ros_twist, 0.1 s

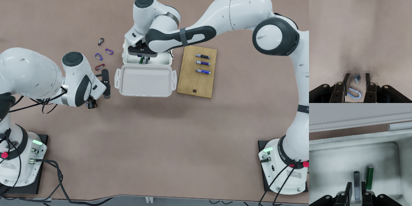R 453 41 41, -1 0 -100, 10 99 0, 20. L 222 267 14, 0 -1 -100, -98 -18 0, 32. Camera -271 -11 1123, 41 1 -91, 3 -100 1

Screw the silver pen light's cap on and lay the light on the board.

right_twist: {linear: {x: 0.003, y: 0.002, z: 0.004}, angular: {x: 0.00, y: 0.00, z: 0.00}}
right_gripper: {position: 0.021}
left_twist: {linear: {x: 0.000, y: 0.000, z: 0.000}, angular: {x: 0.00, y: 0.00, z: 0.00}}
left_gripper: {position: 0.032}
